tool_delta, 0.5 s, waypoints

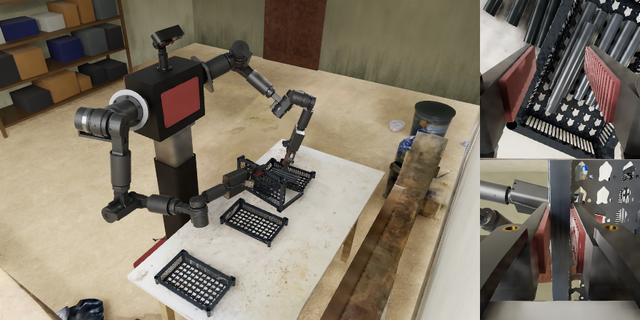R 98 912 1264, 70 12 71, -8 99 -9, 15. L 219 1045 1477, -26 97 3, 11 0 99, 42. Camera 1165, 0 56 83, 100 0 0

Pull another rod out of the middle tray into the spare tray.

R500500500500500500485 L566491497519501429501
